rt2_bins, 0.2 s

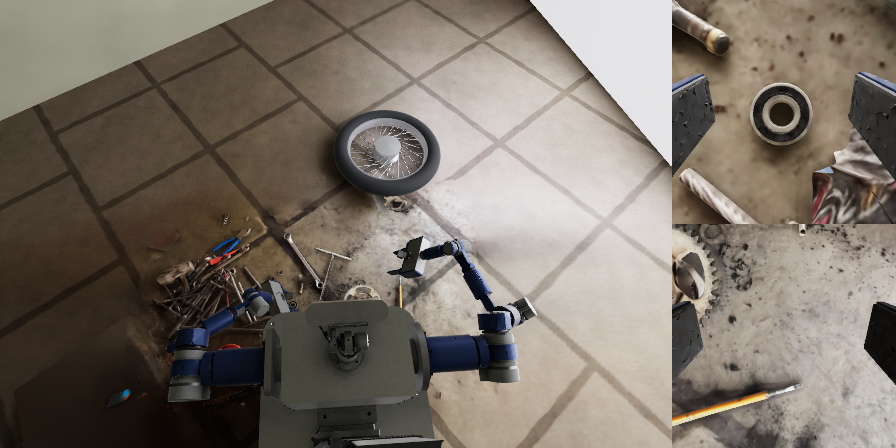R 451 -249 175, 20 50 -84, 93 -38 0, 86. L 346 191 42, 15 -42 -89, -94 -34 0, 72. Camera -140 31 1600, 49 -3 -87, -6 -100 0

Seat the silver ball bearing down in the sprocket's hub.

0 128 128 128 128 128 128 0 129 127 127 128 128 129 90
